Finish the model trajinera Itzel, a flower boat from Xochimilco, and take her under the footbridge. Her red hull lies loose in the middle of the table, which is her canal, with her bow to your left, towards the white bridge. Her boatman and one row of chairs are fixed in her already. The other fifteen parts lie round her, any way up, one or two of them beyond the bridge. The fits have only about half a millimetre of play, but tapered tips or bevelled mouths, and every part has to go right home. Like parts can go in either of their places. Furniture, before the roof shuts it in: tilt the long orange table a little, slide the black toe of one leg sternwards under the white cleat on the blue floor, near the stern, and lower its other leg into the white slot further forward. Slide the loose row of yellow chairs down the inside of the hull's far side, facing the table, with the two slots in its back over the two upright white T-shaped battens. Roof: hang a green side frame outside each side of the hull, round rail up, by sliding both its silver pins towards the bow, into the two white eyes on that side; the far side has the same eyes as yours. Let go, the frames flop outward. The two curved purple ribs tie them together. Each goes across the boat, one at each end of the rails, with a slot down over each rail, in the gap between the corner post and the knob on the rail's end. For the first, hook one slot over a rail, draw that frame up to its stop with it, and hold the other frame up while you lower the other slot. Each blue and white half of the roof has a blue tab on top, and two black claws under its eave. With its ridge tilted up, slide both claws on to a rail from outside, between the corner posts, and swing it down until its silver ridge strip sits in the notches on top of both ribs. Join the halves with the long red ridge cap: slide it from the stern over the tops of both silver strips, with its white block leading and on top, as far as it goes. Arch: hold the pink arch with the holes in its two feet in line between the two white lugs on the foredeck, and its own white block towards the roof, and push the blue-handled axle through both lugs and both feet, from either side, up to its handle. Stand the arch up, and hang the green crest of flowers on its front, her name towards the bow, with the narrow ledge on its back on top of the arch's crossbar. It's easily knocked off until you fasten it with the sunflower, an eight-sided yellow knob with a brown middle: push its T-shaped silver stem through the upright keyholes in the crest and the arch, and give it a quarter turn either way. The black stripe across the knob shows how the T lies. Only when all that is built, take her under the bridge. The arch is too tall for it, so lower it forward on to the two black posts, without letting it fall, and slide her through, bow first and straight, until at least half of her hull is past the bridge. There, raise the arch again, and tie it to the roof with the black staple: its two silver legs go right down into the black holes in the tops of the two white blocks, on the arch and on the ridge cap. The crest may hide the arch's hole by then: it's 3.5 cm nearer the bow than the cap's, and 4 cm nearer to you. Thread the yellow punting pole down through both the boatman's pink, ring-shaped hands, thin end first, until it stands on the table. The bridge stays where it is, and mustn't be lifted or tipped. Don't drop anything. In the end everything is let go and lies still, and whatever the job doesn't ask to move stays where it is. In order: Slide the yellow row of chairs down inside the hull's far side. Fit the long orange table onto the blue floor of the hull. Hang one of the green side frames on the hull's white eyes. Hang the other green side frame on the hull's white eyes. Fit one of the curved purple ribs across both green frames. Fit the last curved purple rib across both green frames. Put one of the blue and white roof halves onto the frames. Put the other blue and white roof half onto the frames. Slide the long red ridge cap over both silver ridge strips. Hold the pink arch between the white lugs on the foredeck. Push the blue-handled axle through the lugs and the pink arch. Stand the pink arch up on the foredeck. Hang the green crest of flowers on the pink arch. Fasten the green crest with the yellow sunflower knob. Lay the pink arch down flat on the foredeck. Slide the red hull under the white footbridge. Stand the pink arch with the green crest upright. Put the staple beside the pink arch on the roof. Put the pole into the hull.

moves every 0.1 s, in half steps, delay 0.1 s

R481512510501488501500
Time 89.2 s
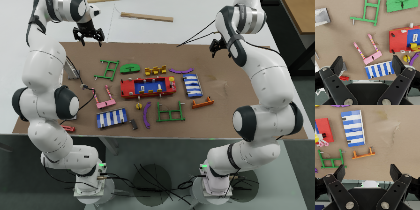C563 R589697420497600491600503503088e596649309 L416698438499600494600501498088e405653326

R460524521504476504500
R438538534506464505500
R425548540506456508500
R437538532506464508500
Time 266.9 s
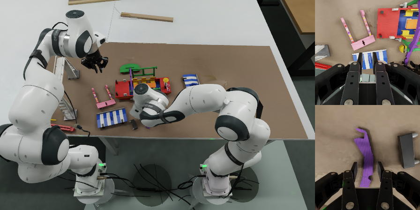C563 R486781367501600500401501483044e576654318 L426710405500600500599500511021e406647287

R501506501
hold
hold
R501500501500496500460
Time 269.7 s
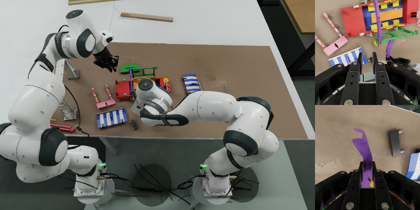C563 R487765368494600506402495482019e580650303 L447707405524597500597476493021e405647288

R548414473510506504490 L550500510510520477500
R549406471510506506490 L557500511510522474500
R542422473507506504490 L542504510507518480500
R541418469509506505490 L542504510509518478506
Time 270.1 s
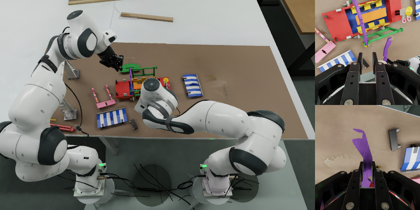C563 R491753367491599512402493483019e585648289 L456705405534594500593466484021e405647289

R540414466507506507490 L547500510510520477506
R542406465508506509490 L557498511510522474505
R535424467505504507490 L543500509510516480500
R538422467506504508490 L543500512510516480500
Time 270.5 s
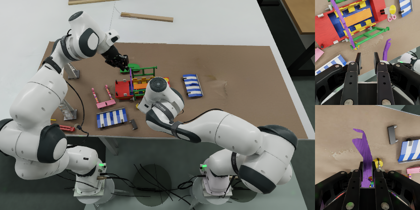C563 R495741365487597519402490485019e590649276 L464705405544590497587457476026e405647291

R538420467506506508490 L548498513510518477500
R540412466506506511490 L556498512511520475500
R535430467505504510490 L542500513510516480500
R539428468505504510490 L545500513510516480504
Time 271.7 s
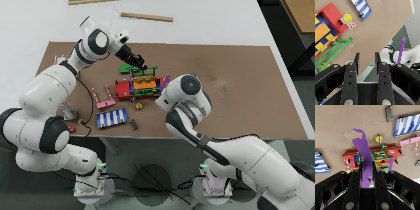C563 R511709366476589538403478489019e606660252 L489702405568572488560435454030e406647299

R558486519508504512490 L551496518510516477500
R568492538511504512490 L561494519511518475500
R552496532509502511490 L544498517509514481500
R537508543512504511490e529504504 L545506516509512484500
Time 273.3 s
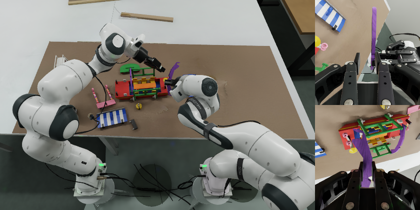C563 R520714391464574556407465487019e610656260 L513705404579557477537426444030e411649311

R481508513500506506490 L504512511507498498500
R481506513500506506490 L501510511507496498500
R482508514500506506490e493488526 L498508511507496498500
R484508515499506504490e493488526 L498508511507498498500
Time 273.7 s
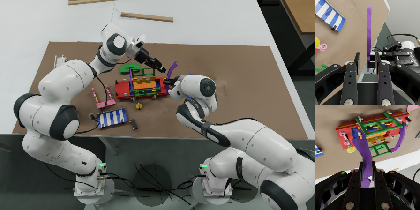C563 R518715394463573558408464487019e608654262 L514705404579557477537426444030e411649312

R486508509498504506490 L498508509507498498500
R488504505496504504490 L498508506506498500500
R490500502496504504490 L497506503
R492498501496504504490 L497504500
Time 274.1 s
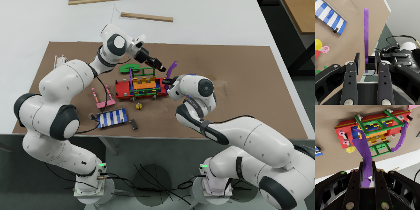C563 R518717395463572558408464487019e607653264 L514706405580557479537427442030e411649312

R492496501498504506490 L497502497
R492496501498504506490 L497500497
R492496501 L497498497
R494498500 L497498497
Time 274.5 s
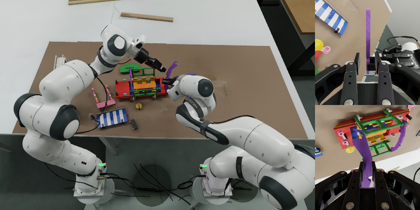C563 R517716395463572558408462488019e608653265 L514707405580557480537428442030e411649312

R496498502 L497498497
R497498503 L497498497
R497498503 L497498497
L497498497
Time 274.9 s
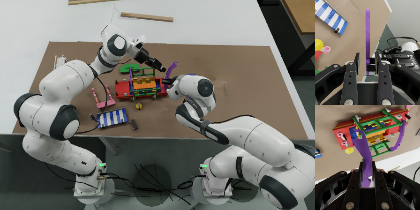C563 R517716395463572558408461489019e608653265 L514707405580557480537428442030e411649312

hold
hold
hold
hold
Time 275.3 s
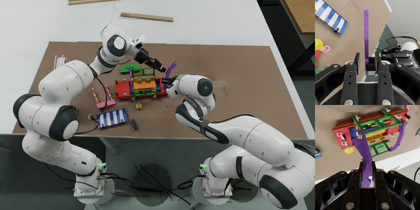C563 R516716395463572558408461489019e608653266 L514706405580557480537428442030e411649311

hold
L511504502499502501500
L523508504499504504500
L523508504
L529514504
L529516507
L527516508
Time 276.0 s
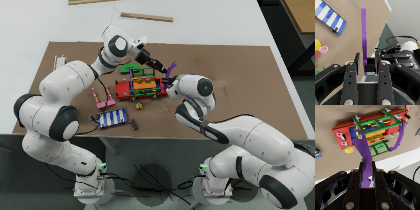C563 R516716395463572558408461489019e608653266 L516707404579557479537428441030e411649311

L526516510
L525516508
L526516507
L525514508
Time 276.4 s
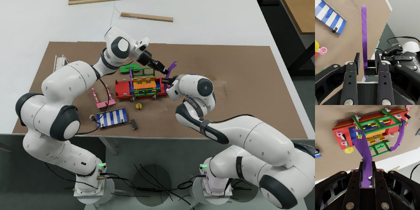C563 R516716395463572558408461489019e608653266 L518709403579558479537428441030e412649312

L523512507
L523512507
L519508509
L516506509
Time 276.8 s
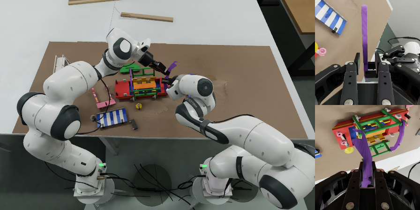C563 R516716395463572558408461489019e608653266 L519710403579558479537428441030e413649313

L515504510
L513504509
L513504509
L513502509
L510502509
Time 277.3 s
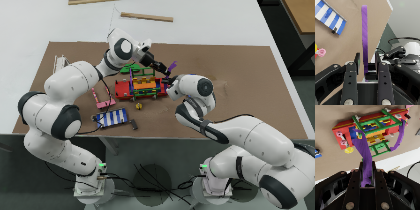C563 R516716395463572558408461489019e608653266 L521711403579558479537428441030e413650313

L505500507
L499500504
L496500502
L494500498
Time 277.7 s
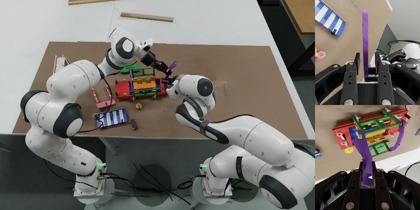C563 R516716395463572558408461489019e608653266 L522711404579558478537428442030e414650315

L494502498
L494502498
L496500496
L496500496
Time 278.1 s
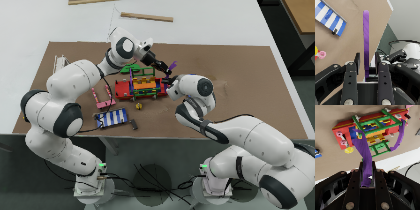C563 R516716395463572558408461489019e608653266 L522711405578558478537428441030e414650315

L498500496
L498500496
L498500496
L497500497500502500470
L497500497500502500470
L497498497500502500471
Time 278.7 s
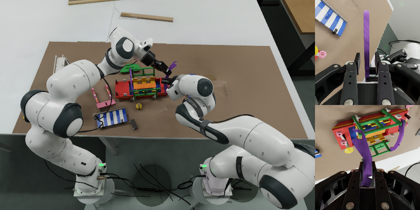C563 R516716395463572558408461489019e608653265 L522711405578559478538428441023e414650315

L498498496500502500485
L498498496500502500492
L498498496500502500492
L498498496500500500492
L500498497
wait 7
R503502500499500499515
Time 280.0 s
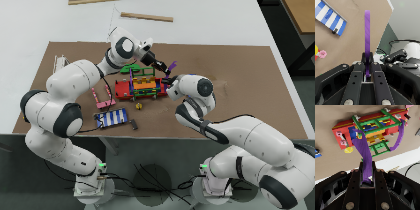C563 R516716395462572558409461489019e608653265 L521711404578559478537428441008e414650315

R503502500499500499515
R503502500499500499515
R503502500499500499508
hold
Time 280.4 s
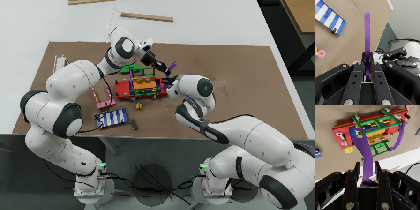C563 R516716395463572558408461489034e608653265 L522710404578559478537428441008e414650315

L499504504
L499504504
L499504504
L499502504
L499502504
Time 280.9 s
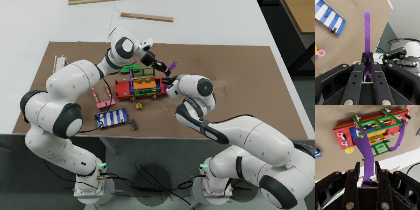C563 R516716395463572558408461489033e608653265 L521711403578559477537428441008e414650315

L499500504
R505484491 L500500506
R512472481
R521456473
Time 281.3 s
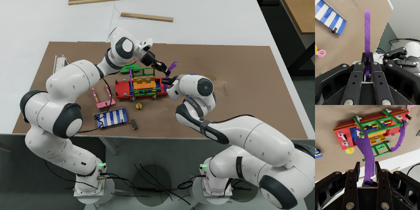C563 R517716395463573558408462490033e608653265 L521711404578559478537428441008e414650315

R529446467499502501500
R545452492490508499500
R558464516483516498500
R557474535480518498500
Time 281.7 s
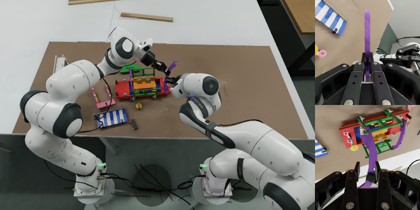C563 R523711392466575557407463493033e611656260 L521711404578559478538428441008e414650315

R560484553476522497500 L494500510496496507492
R559490563474524496500 L486502522493490517492
R555494570474524496500 L482500529490486523492
R554494577473524495500 L480496538490484526492
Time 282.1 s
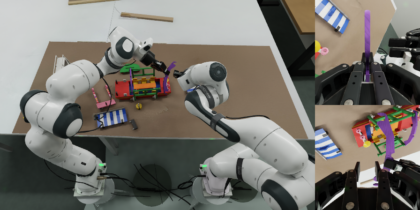C563 R533708396472581552407464505033e610656260 L520712405577561479541428443008e414650315

R553496582471526496500 L480494544489482528492
R552496580473526495500 L482496545489484528492
R552494583473528495500 L483500546489484528492
R552494583473528495500 L486502546488484529492
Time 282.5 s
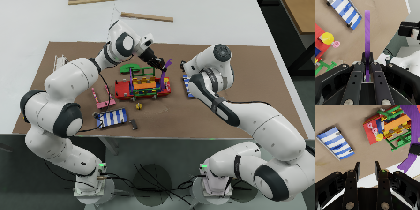C563 R545708406480588543407469521033e605652269 L516711410568571484558434453008e414650316

R549494581473528495500 L486504543486486528492
R550494582473528495500 L487504542486486528492
R552494583473528495500 L488506543485486529492
R552494583473528495500 L490506542485486529492
